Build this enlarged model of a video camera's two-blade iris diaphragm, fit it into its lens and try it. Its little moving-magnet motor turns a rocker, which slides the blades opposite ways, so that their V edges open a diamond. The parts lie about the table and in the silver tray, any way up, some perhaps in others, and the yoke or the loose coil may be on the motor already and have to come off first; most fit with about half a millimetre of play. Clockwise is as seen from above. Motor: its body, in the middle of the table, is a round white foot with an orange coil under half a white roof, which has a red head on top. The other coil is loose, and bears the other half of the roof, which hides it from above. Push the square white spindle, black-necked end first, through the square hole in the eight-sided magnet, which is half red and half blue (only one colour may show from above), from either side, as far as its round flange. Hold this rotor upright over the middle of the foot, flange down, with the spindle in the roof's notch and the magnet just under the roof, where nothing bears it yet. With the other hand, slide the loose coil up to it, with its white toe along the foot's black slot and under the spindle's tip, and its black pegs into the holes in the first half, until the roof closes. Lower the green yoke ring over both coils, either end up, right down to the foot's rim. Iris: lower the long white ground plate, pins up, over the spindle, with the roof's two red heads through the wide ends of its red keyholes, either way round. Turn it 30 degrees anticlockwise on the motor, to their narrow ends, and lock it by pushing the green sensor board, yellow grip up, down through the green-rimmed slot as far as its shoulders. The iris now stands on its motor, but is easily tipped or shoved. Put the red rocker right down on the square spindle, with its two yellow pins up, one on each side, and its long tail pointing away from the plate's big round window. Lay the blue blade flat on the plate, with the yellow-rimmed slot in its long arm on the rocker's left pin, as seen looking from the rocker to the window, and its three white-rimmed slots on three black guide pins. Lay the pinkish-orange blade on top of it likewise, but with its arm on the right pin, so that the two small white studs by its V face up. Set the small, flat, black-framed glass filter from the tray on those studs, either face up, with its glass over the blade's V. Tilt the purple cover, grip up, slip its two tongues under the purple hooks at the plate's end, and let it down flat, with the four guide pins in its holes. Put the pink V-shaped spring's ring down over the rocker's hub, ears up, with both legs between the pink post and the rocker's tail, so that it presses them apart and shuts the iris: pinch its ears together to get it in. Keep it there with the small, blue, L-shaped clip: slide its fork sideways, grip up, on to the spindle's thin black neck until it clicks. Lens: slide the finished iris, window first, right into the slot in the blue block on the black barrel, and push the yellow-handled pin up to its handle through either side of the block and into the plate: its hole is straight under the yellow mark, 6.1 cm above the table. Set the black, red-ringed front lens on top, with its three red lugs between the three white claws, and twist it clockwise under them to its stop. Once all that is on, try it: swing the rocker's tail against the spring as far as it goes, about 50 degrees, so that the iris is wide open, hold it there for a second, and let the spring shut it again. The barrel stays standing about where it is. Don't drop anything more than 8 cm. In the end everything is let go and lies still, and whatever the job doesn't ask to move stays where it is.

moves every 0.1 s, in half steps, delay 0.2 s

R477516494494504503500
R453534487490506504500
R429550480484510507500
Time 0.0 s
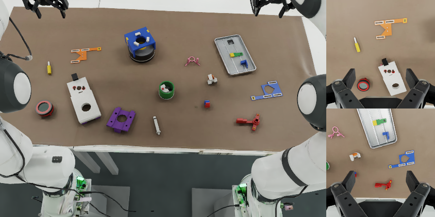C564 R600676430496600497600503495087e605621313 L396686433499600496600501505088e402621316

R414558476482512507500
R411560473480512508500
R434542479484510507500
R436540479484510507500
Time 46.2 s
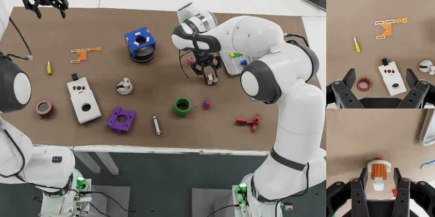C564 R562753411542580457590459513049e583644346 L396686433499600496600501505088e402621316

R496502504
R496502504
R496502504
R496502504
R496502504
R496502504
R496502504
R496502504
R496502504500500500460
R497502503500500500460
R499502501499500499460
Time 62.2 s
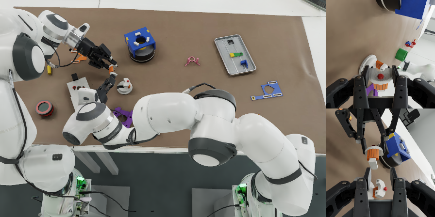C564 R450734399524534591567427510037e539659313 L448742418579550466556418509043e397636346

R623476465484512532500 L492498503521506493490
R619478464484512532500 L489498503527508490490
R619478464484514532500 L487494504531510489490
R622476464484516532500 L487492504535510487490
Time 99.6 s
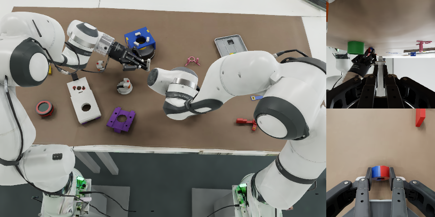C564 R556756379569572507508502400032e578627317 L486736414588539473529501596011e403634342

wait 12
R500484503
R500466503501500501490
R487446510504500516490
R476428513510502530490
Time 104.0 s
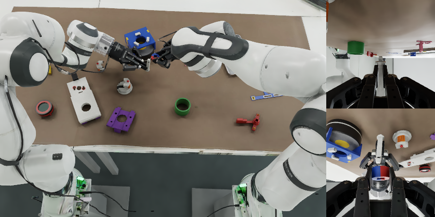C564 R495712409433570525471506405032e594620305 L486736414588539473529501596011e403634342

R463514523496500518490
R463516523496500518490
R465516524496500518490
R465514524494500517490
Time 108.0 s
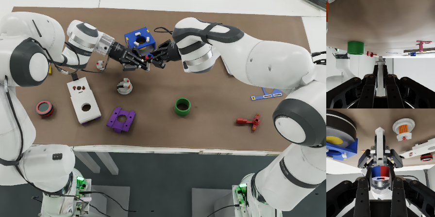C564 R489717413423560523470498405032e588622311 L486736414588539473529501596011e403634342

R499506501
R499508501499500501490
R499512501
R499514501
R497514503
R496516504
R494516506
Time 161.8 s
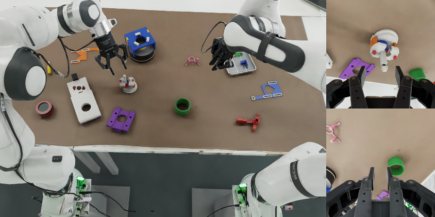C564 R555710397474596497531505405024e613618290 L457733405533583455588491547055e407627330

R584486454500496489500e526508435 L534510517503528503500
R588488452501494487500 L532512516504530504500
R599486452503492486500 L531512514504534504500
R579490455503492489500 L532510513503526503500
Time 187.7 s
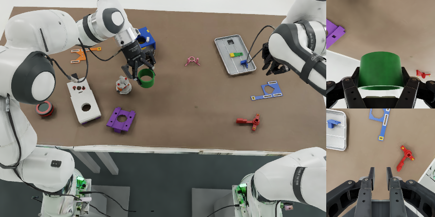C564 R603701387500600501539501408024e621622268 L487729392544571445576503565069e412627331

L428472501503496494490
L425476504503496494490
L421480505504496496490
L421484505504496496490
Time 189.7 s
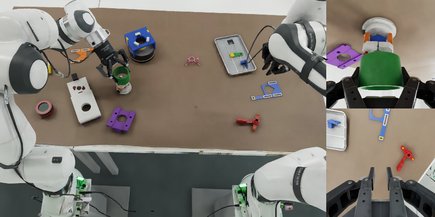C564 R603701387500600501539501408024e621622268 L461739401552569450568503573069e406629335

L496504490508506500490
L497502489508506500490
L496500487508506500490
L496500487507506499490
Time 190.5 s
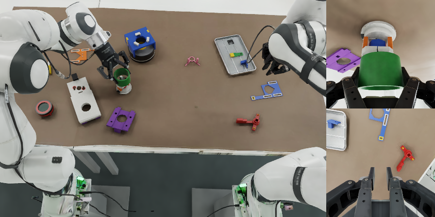C564 R603701387500600501539501408024e621622268 L461741400551570450569501572069e406629335

L494494497
L496498501
hold
L500502503
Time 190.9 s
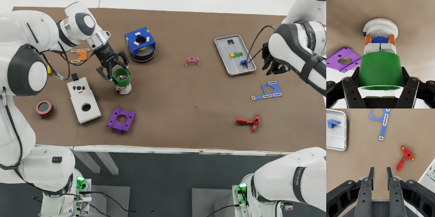C564 R603701387500600501539501408024e621622268 L461740399551571451570500572069e406628333

L503504503
L503502503
L503502503
L503502503
L503502503
L501502504
L501502504
L501508501500502497490
L503514500500506494490
L503516500501506496490
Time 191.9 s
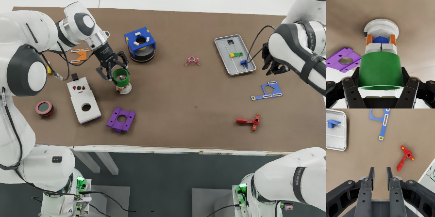C564 R603701387500600501539501408024e621622268 L460740399551571451570500572069e406628333

L503514503
L503512506
L501508504
L501506504
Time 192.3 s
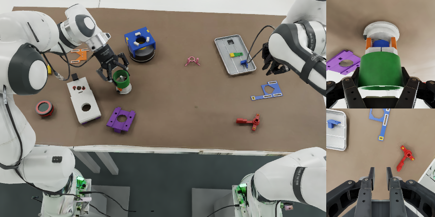C564 R603701387500600501539501408024e621622268 L460742398551570450571499570069e405628334

L501506504
L501508504
L501510504
L501508501
L501506501
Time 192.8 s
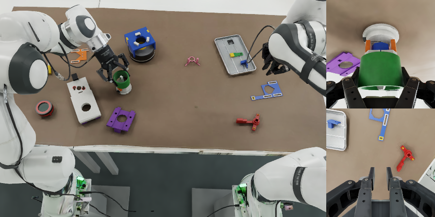C564 R603701387500600501539501408024e621622268 L461743399551570450571498570069e405629335

hold
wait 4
L501514501
L501524501
L501532501
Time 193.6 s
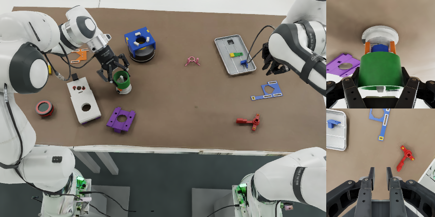C564 R603701387500600501539501408024e621622268 L461744399551570450571498570069e405629336

L501536501
L501526501
L501522501500498503490
L501516501
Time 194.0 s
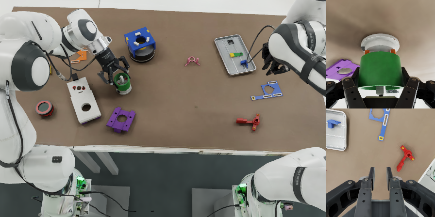C564 R603701387500600501539501408024e621622268 L460749399551570450571498570069e405631338

L503514500
L501512499
L501512499
L501512499
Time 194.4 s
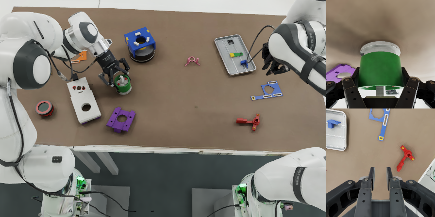C564 R603701387500600501539501408024e621622268 L460752399551570450571499570069e405632340

L501512499
L501512499
L501508499
L501504499
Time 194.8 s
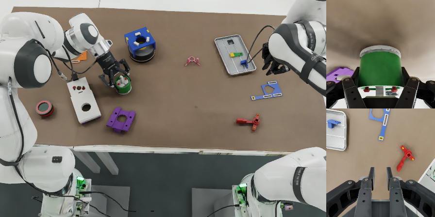C564 R603701387500600501539501408024e621622268 L461754399551570450571499571069e405633341

hold
hold
L501500499501500501516
L501500499501500501516
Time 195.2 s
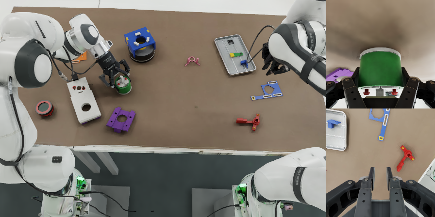C564 R603701387500600501539501408024e621622268 L461755399551570450571499571069e405633341

L501500499501500501516
L499500499501500501512
L496498496
L492498497
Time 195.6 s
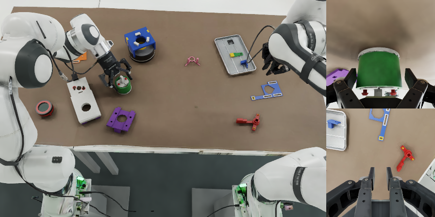C564 R603701387500600501539501408024e621622268 L461755399551570450571499570085e406633341

L492498497
L494496497
L499496496
L499494496
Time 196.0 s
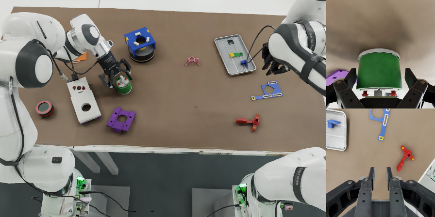C564 R603701387500600501539501408024e621622268 L461755399551570450571499571085e406633341

L500494497
L500496497
L500496497
hold
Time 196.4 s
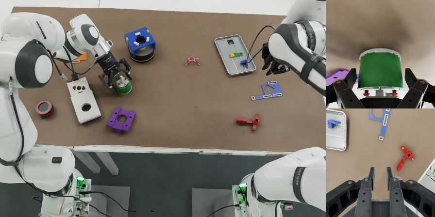C564 R603701387500600501539501408024e621622268 L461755399551571450571499571085e406633341

hold
hold
hold
R472506497499492501530 L497494503
R445512496499484501530 L493488507
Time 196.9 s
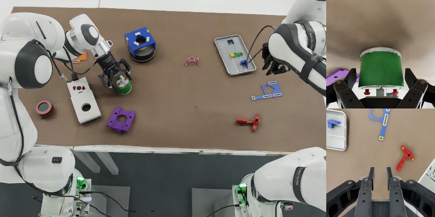C564 R603701387500600501539501408024e621622268 L460755399550571450571499571085e406632340

R415518494499478501529 L487480516
R397522493500474503515 L480472523
R390524494499472504500 L476466530
R417520496499480504500 L479472527
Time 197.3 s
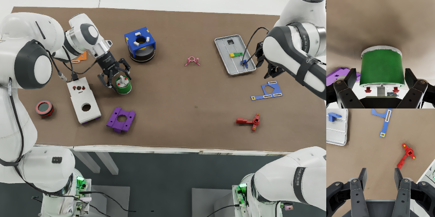C564 R597702386501600501544501410052e621622268 L460754399551570450571499571085e406632340

R418520497496480504500 L477474528
R412522500496480504500 L477474528
R398524500496476504500 L474470531
R415522503496480504500 L479476527
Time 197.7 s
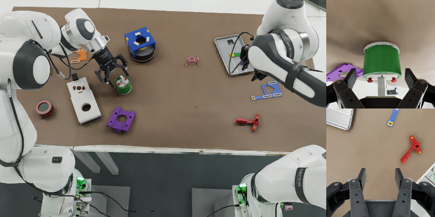C564 R585704384502600503554502416054e621621269 L457749401551570451571498571085e405631339

R412524500496478504500 L477474528
R408524501494478506500 L476474527500500503500
R397526498494474506500 L473470530
R415522500493480504500 L477474525
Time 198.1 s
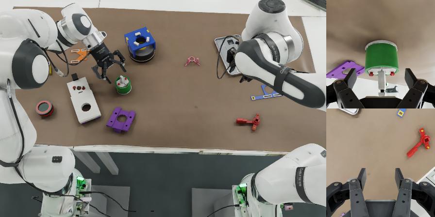C564 R574707384501600504562502422054e620620273 L455746404551570451571498570085e404631339

R411520501494478503500 L467470521503498508500
R405518504494478503500 L456464515507498513500
R391518504494474503500 L448458510510496516500
R409514505494480503500 L458462506507496513500
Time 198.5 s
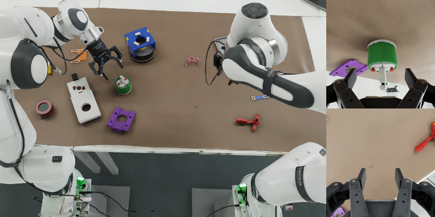C564 R563710382501600504570502428054e618619276 L451742407550572452572497569085e403630338

R407518505493478504500 L446458494510496516500
R402518507493478504500 L435458483511496520500
R391520504493474504500 L422454476514494523500
R408516504493480501500 L438462480511494517500
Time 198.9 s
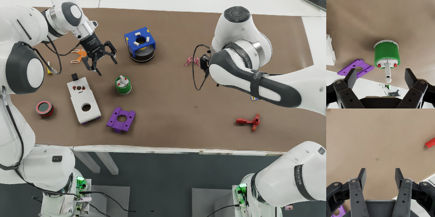C564 R551712382501600504577502436054e615618281 L444736408545578456572497569085e403627332

R404520503493478501500 L436462476514494517500
R400520504493478501500 L432464474516494518500
R390522503494474503500 L422462473518494521500
R407520503493480504500 L438472480516494518500
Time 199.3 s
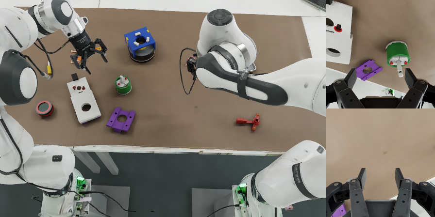C564 R540714381501600505583502444054e611618286 L435729404539584461572499569085e403623321

R404522503492480503500 L436468479518494518500
R400522501492478503500 L432468477520496520500
R388524501493474501500 L422464476521496521500
R405520501493480501500 L438470483517496517500
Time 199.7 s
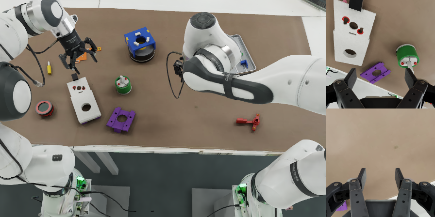C564 R529716380500600505588502453054e606617291 L425723400532589468572499569085e404620310

R401524500493480501500 L435468480518496518500
R400526501493478501500 L431466479520496520500
R388526501493474501500 L422462476521496521500
R407524500493480501500 L438470483518496516500
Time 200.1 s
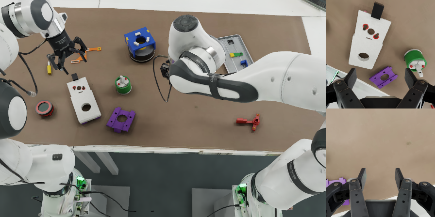C564 R517718380500600505593502462054e600618296 L415718397524594475571500570085e405618299

R402526501493478501500 L436466481520496517500
R400528501493478501500 L432466480521498518500
R390528500493474501500 L422462479523500520500
R407526500493480501500 L438470483518500516500
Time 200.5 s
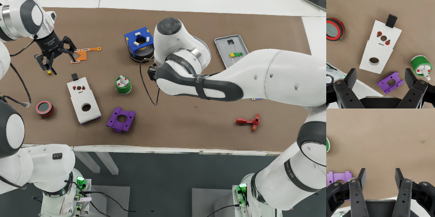C564 R506720379500600505596502472054e593619301 L406712393517597482570501571085e406619288

R402528501494478500500 L442470484517500514500
R400530501494478500500 L445472487517500514500
R391532501496474499500 L442472487517500514500
R409528503496480499500 L453478493514500511500
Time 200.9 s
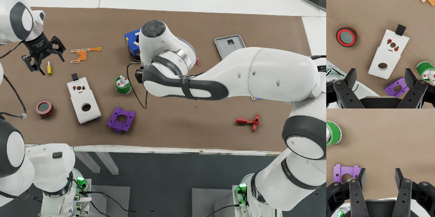C564 R494722378499600505598502482054e587621306 L398707389510599490570501572085e408620279

R408532504496478499500 L456480493514500511500
R404534505497476497500 L459480496513502513500
R397534504499472496500 L459480496513502513500
R414530504499478496500 L466484497510502510500
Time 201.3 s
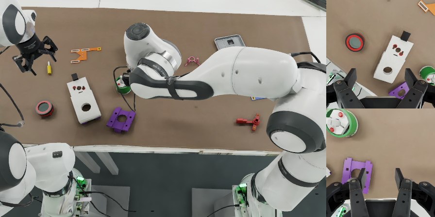C564 R482724377497600504600503492054e580624310 L392704387505600495569500572085e409621273

R411534501497478494500e433550552 L476488501508500506500
R409536503497476494500e429556554 L482494504507500504500
R401536503494474494500 L484496507506502506500
R421532505494480494500 L486498508504502504500
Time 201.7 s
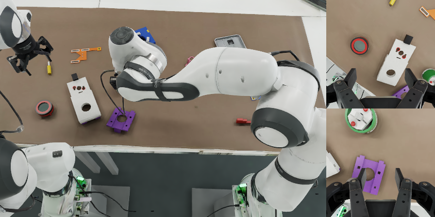C564 R470727376497600505600503502054e572629315 L389702385502600498569500572085e411622270

R418536508494480494500 L486498508504502504500
R414538507496478496500 L490498507
R402542501496474496500 L493498504
R418538500497478494500
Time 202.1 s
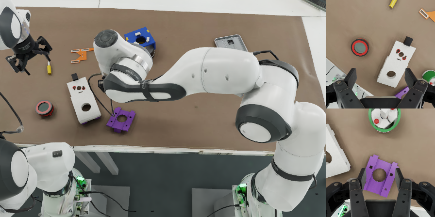C564 R459730376497600505599503512054e565635319 L387701386501600499570500572085e411623269

R415542500497478494500
R411546501497476494500
R407546500497476494500
R425542501496482496500
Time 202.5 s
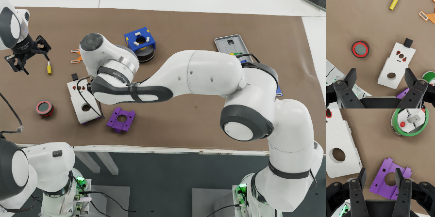C564 R447733375496600505597502523054e557642322 L387701386500600500570500571085e411623269

R432546503496482496500
R442546504497484494500
R449542503497484494500
R453540501497486494500
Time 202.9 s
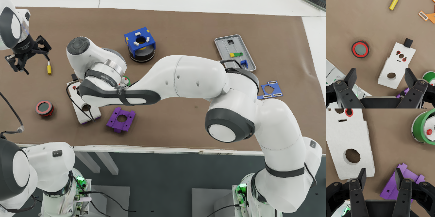C564 R437736374496600505595502531054e549651325 L387701386500600500570500571085e411623269

R463536500496490496500
R470536501496490496500
R479536501496490496500
R482536501499490496500
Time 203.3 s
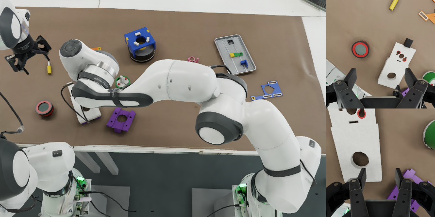C564 R432739374497600505593501536054e545659325 L387701386500600500570500571085e411623269

R484538499499492496500
R484538499497492494500
R486538497496492496500
R487534499496492496500
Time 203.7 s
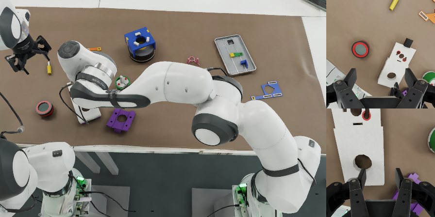C564 R430741375497600505592501539054e543662326 L387701386500600500570500571085e411623269

R492530500497494497500
R494526497497496497500
R496522496497496497500
R496520496497496497500
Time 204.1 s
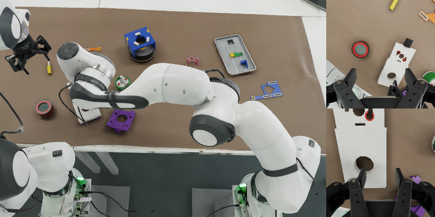C564 R429743375497600505592501540054e541665326 L387701386500600500570500571085e411623269

R497520497497496497500
R496520499
R497516500
R497508500
hold
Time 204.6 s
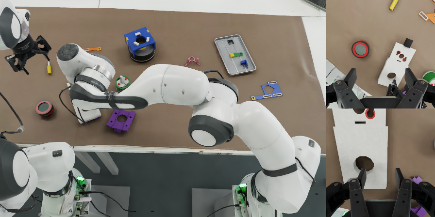C564 R428745375498600504591501542054e541666326 L387701386500600500570500571085e411623269

R500496500
R501494499
R501496499
hold
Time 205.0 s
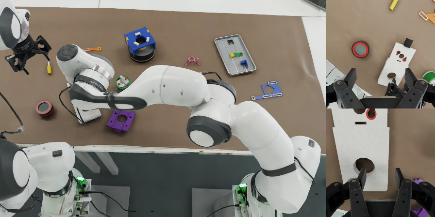C564 R428746375498600503591501542054e540668327 L387701386500600500570500571085e411623269

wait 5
R503512500
R503522500
R503526500
R501530501
R499530504
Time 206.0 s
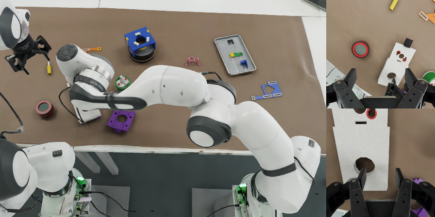C564 R428747374498600503591500542054e540668327 L387701386500600500570500571085e411623269

R497528506
R494528506
R494528506
R496526507
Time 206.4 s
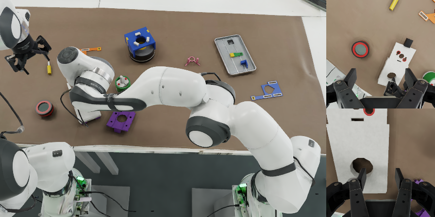C564 R429750374499600503591499542054e539669327 L387701386500600500570500571085e411623269

R496520507
R496514507
R496510507
R496508507
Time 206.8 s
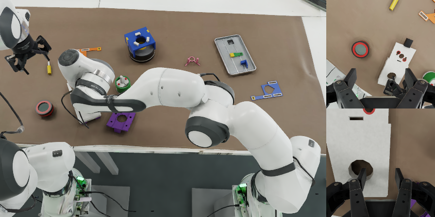C564 R428753374499600503591499542054e539670327 L387701386500600500570500571085e411623269

R496508507
R496506507
R499506507
R501506507
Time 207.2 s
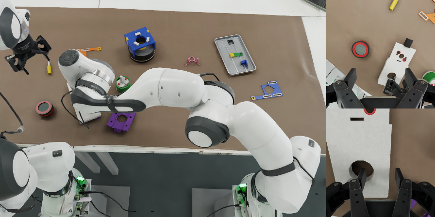C564 R428753374499600503591500543054e539670327 L387701386500600500570500571085e411623269

R501502504
hold
hold
hold
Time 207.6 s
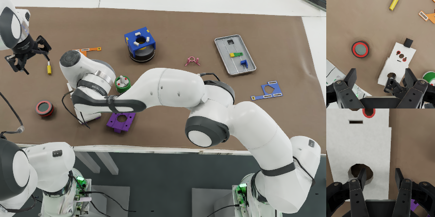C564 R428754375498600503591500542054e539670327 L387701386500600500570500571085e411623269

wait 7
R501498499500500500460
R501498499499500499460
R501498499499500499460
R501498499499500499464
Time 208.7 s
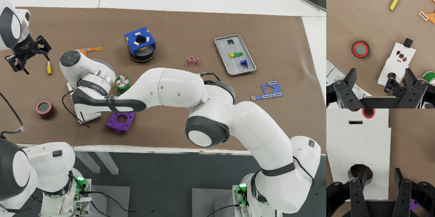C564 R428754375498600503591501542044e539670327 L387701386500600500570500571085e411623269

R501500499499500499469
R501498499499500499469
R501498499499500499469
hold
